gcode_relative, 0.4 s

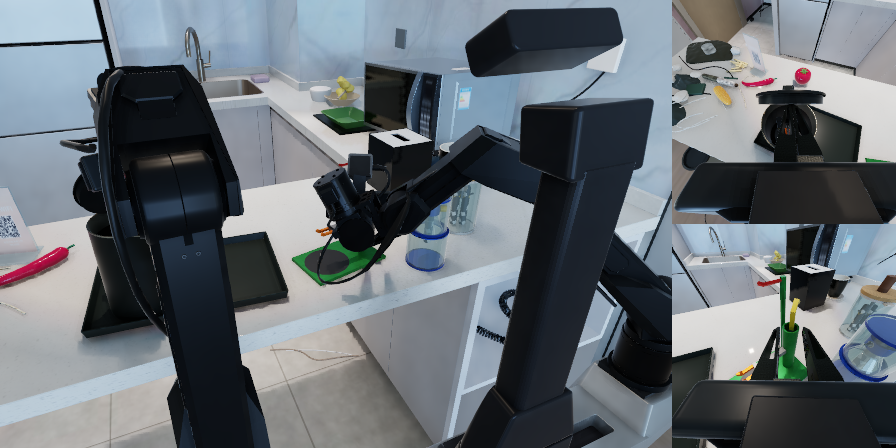R 419 -18 160, 88 -46 -10, -46 -89 0, 28. L 435 399 270, 85 31 -42, 34 -94 0, 0. Camera -278 333 533, 80 -34 -49, -39 -92 0

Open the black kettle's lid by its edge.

T1 G91 G1 X0.0 Y0.0 Z0.0 A0.0 B0.0 C0.0 S27.7
T2 G91 G1 X40.4 Y16.0 Z15.7 A0.6 B-2.1 C0.8 S0.0
